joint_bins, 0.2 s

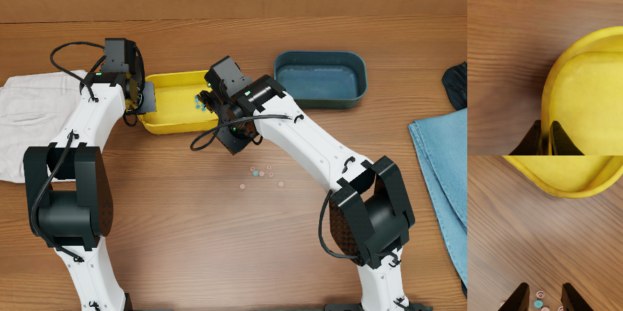R joints 36 123 103 -58 0 -8, 382 16 96, 18 13 -97, 68 -74 3, 21. L joints -1 123 90 -36 -2 -6, 490 242 52, 38 3 -93, 8 -100 0, 4. Camera 31 29 905, 35 -1 -94, -3 -100 0

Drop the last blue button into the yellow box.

130 125 114 111 133 110 58 128 128 128 128 128 128 3
